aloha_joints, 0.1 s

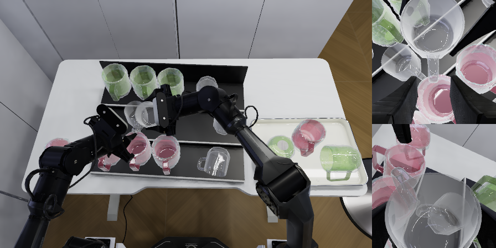R joints 36 117 -113 50 57 -91, 362 124 230, 10 83 -55, 92 14 37, 75. L joints -10 63 -62 -20 50 43, 296 177 247, 62 -34 -70, -65 -73 -22, 33. Camera -7 -7 881, 46 3 -89, 2 -100 -2
[-0.177, 1.097, -1.085, -0.346, 0.881, 0.744, 0.33, 0.628, 2.047, -1.965, 0.879, 0.991, -1.584, 0.76]

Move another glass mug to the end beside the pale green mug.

[-0.200, 1.137, -1.060, -0.336, 0.817, 0.730, 0.32, 0.628, 2.047, -1.965, 0.879, 0.991, -1.584, 0.35]
